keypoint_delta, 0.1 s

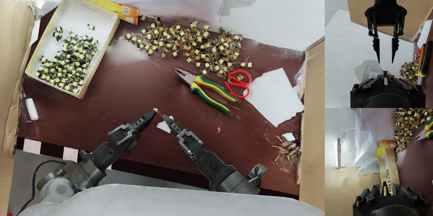R 13 926 150, -64 25 72, 20 97 -15, 31. L -23 935 168, 75 -5 66, 20 97 -15, 9. Camera 1079, 0 98 19, 100 0 0

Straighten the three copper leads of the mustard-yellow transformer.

R495500507502504499499495501 L500500500498491502502509499
